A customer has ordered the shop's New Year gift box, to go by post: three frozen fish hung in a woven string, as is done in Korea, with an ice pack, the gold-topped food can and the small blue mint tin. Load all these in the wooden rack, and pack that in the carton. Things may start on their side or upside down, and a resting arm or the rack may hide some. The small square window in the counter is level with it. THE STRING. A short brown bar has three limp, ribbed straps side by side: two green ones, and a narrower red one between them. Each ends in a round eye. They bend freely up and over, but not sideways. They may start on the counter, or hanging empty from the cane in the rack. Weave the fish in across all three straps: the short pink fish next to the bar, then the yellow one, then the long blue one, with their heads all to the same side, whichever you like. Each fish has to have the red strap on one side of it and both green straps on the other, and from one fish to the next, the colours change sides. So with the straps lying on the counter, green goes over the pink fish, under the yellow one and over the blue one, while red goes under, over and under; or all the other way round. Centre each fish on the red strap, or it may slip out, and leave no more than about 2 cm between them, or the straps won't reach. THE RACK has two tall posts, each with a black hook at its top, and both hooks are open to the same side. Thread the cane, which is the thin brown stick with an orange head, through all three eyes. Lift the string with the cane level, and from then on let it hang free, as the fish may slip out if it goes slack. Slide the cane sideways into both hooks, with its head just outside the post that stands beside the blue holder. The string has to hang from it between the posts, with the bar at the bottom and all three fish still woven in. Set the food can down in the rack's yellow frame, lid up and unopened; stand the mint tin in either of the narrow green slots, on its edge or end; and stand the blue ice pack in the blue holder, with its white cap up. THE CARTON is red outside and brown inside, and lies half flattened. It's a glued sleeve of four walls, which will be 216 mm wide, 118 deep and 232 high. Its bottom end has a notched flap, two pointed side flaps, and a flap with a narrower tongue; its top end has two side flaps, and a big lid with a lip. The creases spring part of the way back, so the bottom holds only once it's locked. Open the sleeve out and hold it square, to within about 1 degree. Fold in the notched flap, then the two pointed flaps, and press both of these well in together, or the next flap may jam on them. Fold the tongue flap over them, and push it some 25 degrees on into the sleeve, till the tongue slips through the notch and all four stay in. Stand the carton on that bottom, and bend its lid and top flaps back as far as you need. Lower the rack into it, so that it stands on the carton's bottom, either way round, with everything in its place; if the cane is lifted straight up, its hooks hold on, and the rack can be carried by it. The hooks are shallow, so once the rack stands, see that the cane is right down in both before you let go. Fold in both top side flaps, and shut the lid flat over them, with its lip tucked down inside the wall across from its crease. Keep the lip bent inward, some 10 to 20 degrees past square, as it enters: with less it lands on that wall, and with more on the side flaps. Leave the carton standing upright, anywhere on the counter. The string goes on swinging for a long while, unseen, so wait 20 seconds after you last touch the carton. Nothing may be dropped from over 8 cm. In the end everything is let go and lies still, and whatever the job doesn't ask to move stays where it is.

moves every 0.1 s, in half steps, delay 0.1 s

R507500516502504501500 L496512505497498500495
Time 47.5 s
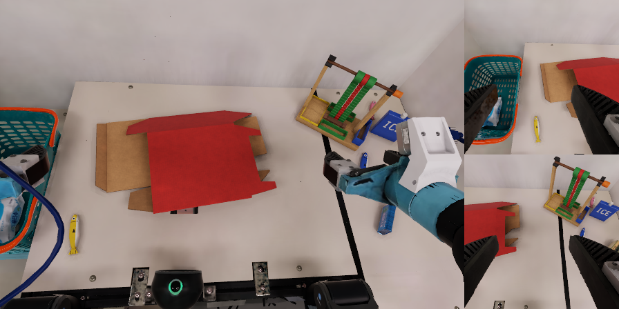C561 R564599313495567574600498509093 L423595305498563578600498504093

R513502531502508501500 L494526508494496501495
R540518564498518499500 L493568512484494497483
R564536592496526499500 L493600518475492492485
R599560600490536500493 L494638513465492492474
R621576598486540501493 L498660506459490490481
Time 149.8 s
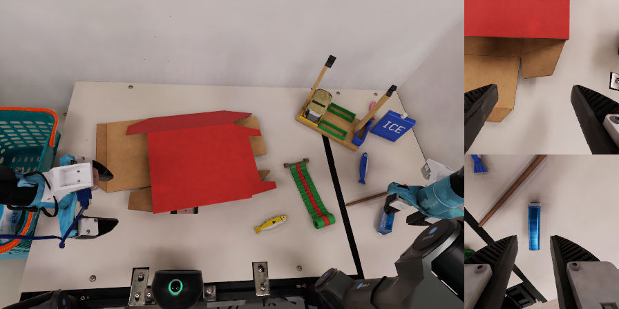C561 R619658305501600500591499459042 L446655308558580518525505403092

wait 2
R507514511503502497500
R515530520505504494500
R515550520504506495500
R513564519503506497500
R502562507499504502500
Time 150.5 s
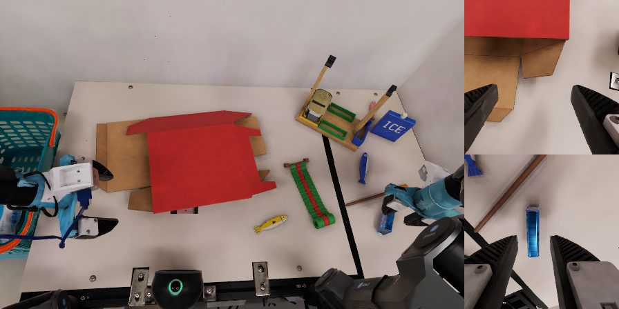C561 R620662306502600501591498458042 L446655308558580518525505403092

R493552499496502505500
R496532499
R497516503
R501508506
R502508507
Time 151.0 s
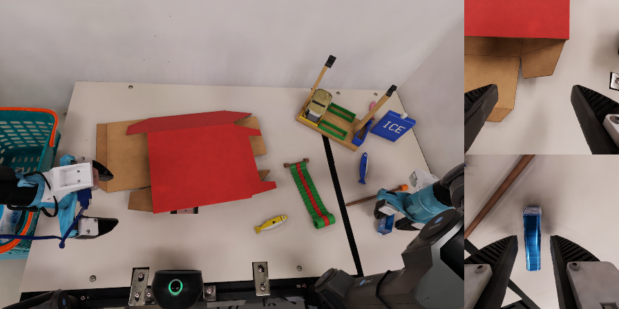C561 R619669305500600499590500457042 L446655308558580518525505403092

R502508507
R502508507
R501508506
R501508506
R501506506
R501504506
R501504506
R502504504
R502504504
R501504506
R501504506
R502504504
R502504504
R502504504
R501504506
R501504506
R502502504
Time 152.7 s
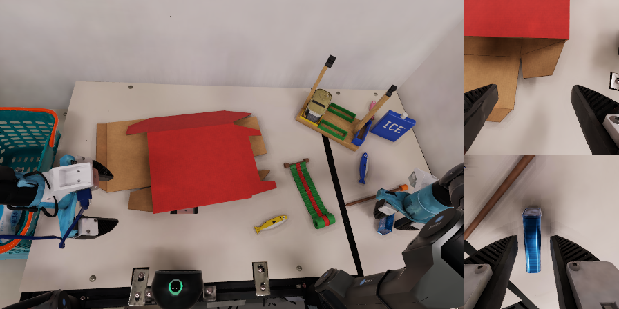C561 R619670305500600499590500457042 L446655308558580518525505403092

R502502504
hold
R500502503500502500460
R500502503500502500460
R500502503500502500473
R500502503500500500481
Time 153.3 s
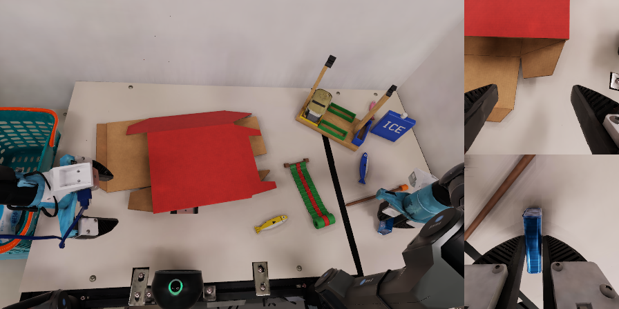C561 R619670306500600499590500457020 L446655308558580518525505403092

R500502503500500500481
R500502503500500500481
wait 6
R494484495497500503490
R486468489495500506490
R490446500495496503490
R496428515498492499490
R501428552505470488490
R502438579507448482490
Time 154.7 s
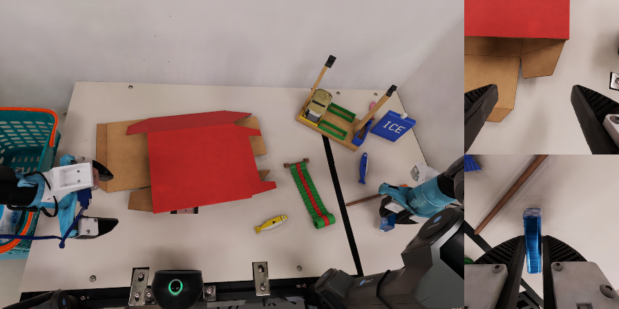C561 R618664308498600498592501460020 L446655308558580518525505403092

R486450608507428479490
R473458620507416479490
R454464628507412479490
R444466630507412479490
R447470627508416478490
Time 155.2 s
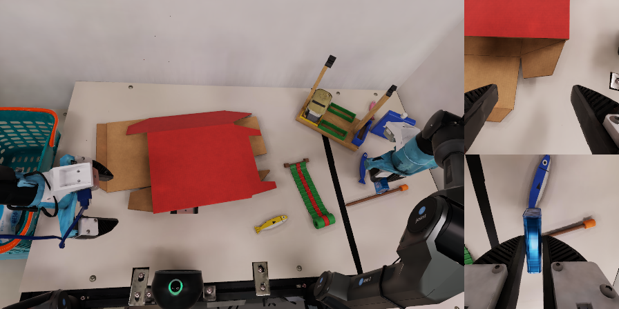C561 R611656333508599506599491510020 L446655308558580518525505403092

R455472624510420475490
R461476626512418473490
R463480630513416472490
R460486617510420475490
R456488604508428475490
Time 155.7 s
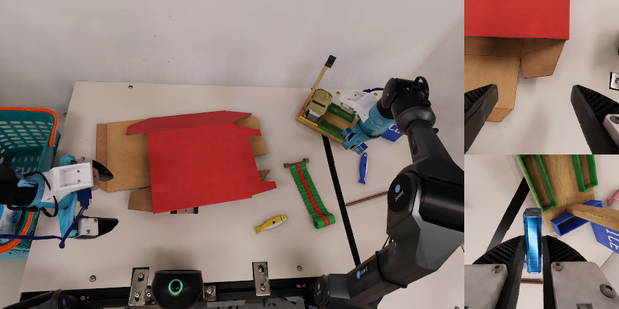C561 R598655359515597519575477561020 L446655308558580518525505403092

R464496574503444484490
R474504556499458489490
R493508536497476495490
R506508524496488499490
R510498510
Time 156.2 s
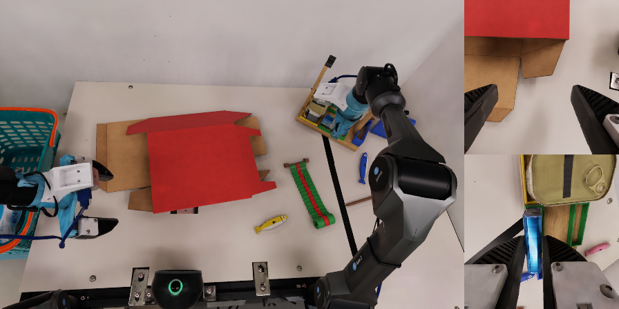C561 R591659373514596523550473583020 L446655308558580518525505403092

R510490503
R511484499
R511482499
R513482497
R511482496
R510482498
R510482498
R510482498
R510482498
R510482498
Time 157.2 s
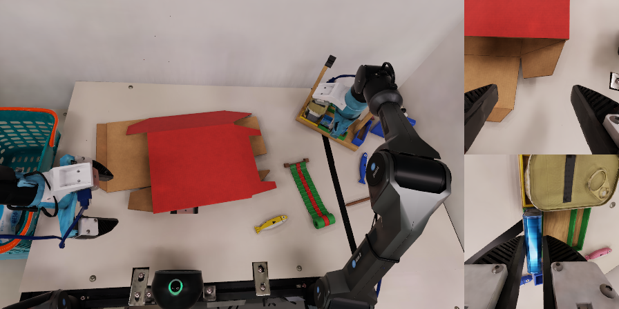C561 R591660374513597522548475584020 L446655308558580518525505403092

R510484498
R507486498
R504488501
R502488501
R502490501
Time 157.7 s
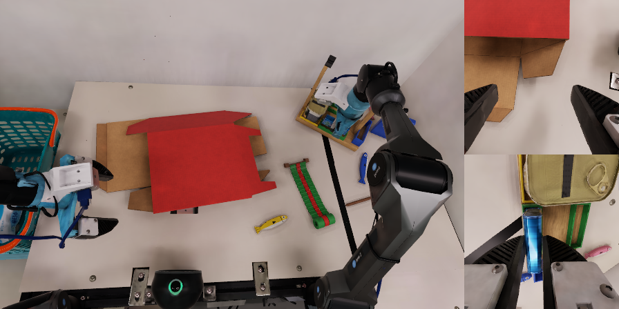C561 R592660374514597521548475584020 L446655308558580518525505403092

R502490501
R502490501
R502490501
R500490500
R500490500
R500492500
R500494500
R500494500
R500494500
R500496500
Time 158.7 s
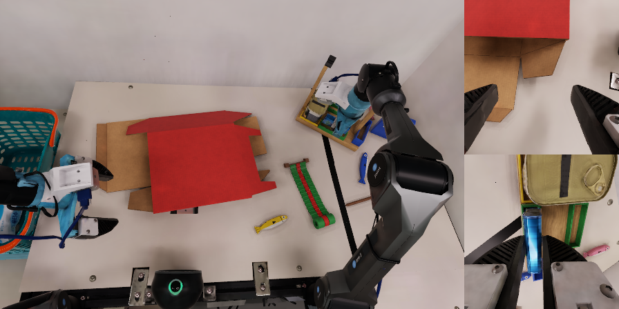C561 R592659374514597522548474584020 L446655308558580518525505403092

R500496500
R500496500
hold
R500496500
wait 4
R503504500500502500490
R504510498
R501516496496504502490
R499522494493504505490
R498528493489502507490
R498532493486502507490
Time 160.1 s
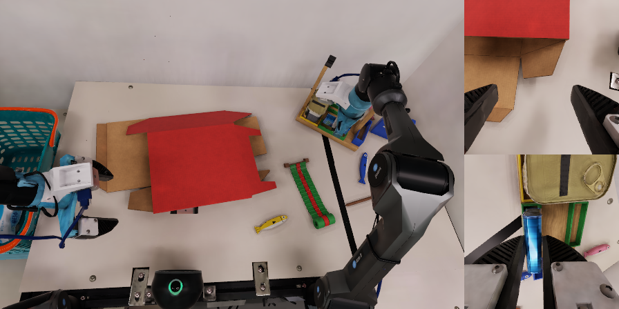C561 R592659374513597521549475583020 L446655308558580518525505403092

R501530498488500505490
R505526507491500505490
R505520507492500504490
R503516503
R498514499
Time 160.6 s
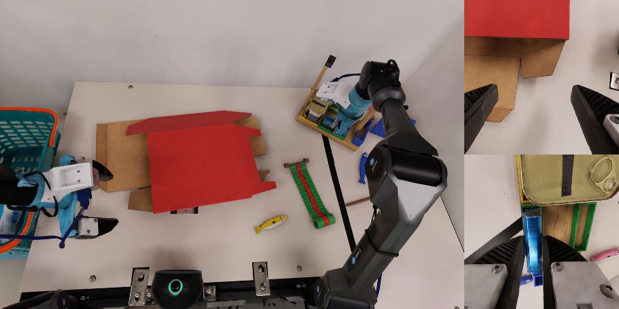C561 R592662374510598516551481584020 L446655308558580518525505403092

R498514499
R498514499
R498512499
R498512499
R498510499
R500508500
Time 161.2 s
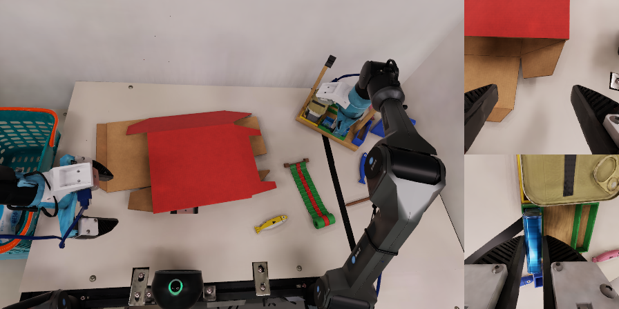C561 R592663374510598515551482584020 L446655308558580518525505403092

R500508500
R500508500
R498508499
R498508499
R498506499
R498506499
R498506499
R498504499
hold
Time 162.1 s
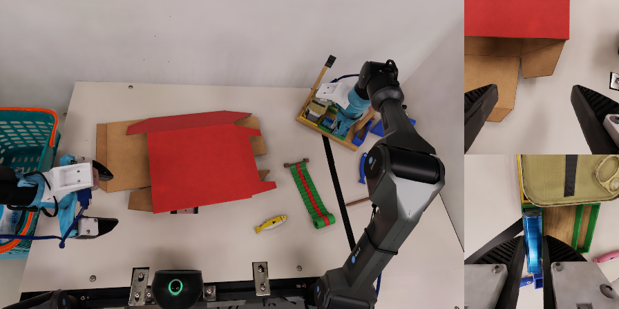C561 R592663374510598514551483584020 L446655308558580518525505403092

hold
hold
R500502500500500500518
R500502500500500500518
R500502500500500500514
hold
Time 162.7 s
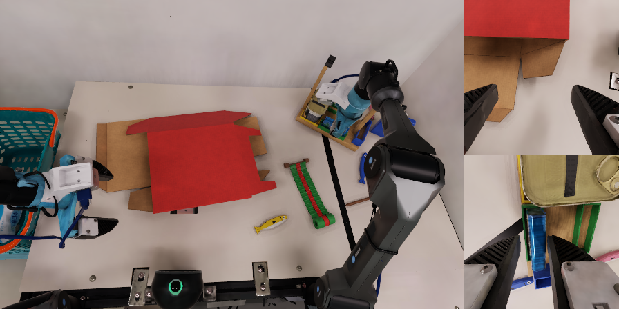C561 R592663374510599514551483584035 L446655308558580518525505403092

hold
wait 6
R498486499506500499500
R498470499510500498500
R487446484514498499500
R478426474517498498500
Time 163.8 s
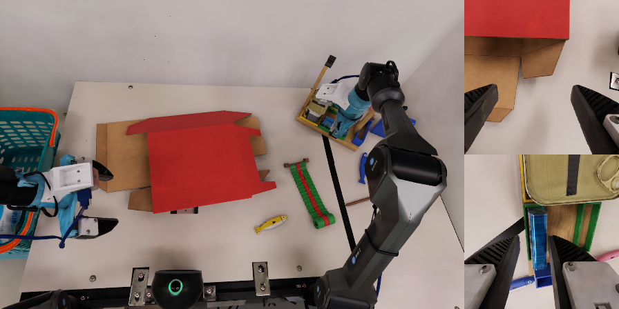C561 R592662373510598516550481584036 L446655308558580518525505403092

R479432462520504501516
R482444459522510505516
R514458455531530513540
R545464455539550522540
R579468454544566529528
